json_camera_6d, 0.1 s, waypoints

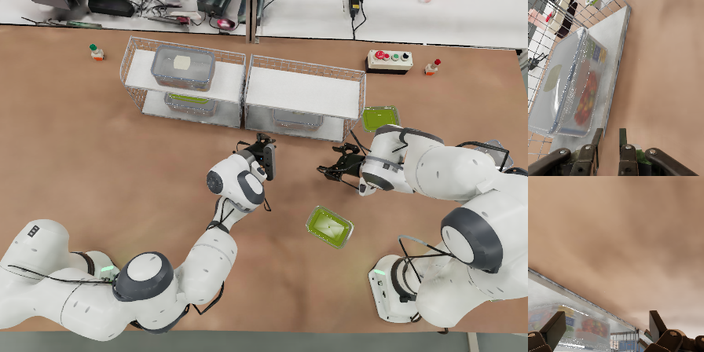R 232 -66 1200, -62 -23 75, -57 79 -22, 87. L 31 -119 1214, 50 -38 77, 6 91 41, 21. Camera 1176, 5 -29 -95
{"right": {"position": [0.232, -0.066, 1.200], "rotation": [0.548, 0.564, 0.618, -0.565, 0.794, -0.224], "gripper": 0.087}, "left": {"position": [0.031, -0.119, 1.214], "rotation": [0.862, 0.156, -0.483, 0.064, 0.911, 0.409], "gripper": 0.021}}

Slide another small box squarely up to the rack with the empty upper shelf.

{"right": {"position": [0.287, -0.034, 1.164], "rotation": [0.583, 0.369, 0.724, -0.341, 0.920, -0.194], "gripper": 0.087}, "left": {"position": [0.051, -0.083, 1.195], "rotation": [0.745, -0.013, -0.667, 0.159, 0.975, 0.158], "gripper": 0.051}}
